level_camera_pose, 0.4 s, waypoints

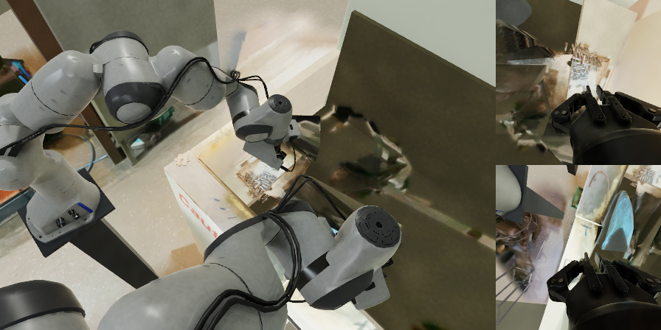R 189 809 180, 0 100 0, 45 0 89, 22. L 64 1062 683, -7 99 10, -84 -11 54, 21. Camera 972, 0 85 52, 100 1 0
R547702295500600500545500589022 L516765421493599510416489554021

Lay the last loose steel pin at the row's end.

L524786434496599510411492545020
